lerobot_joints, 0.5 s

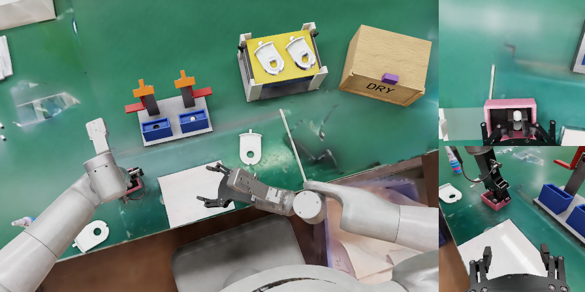R joints 1 46 -57 -113 27 7 -4, 309 19 84, 54 75 -40, 81 -58 0, 70. L joints -61 48 93 -96 -135 25 61, 400 214 20, 16 3 -99, 11 -99 -1, 10. Camera 173 37 1036, 22 -8 -97, -33 -94 0
{"right_j1.pos": 0.9, "right_j2.pos": 45.5, "right_j3.pos": -57.1, "right_j4.pos": -112.8, "right_j5.pos": 26.6, "right_j6.pos": 6.9, "right_j7.pos": -3.6, "right_grip.pos": 99, "left_j1.pos": -60.8, "left_j2.pos": 47.7, "left_j3.pos": 92.7, "left_j4.pos": -95.6, "left_j5.pos": -134.8, "left_j6.pos": 24.6, "left_j7.pos": 61.2, "left_grip.pos": 15}

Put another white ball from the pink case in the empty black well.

{"right_j1.pos": 0.9, "right_j2.pos": 45.5, "right_j3.pos": -57.1, "right_j4.pos": -112.8, "right_j5.pos": 26.6, "right_j6.pos": 6.9, "right_j7.pos": -3.6, "right_grip.pos": 100, "left_j1.pos": -64.6, "left_j2.pos": 43.1, "left_j3.pos": 90.9, "left_j4.pos": -96.5, "left_j5.pos": -133.5, "left_j6.pos": 24.8, "left_j7.pos": 63.4, "left_grip.pos": 9}
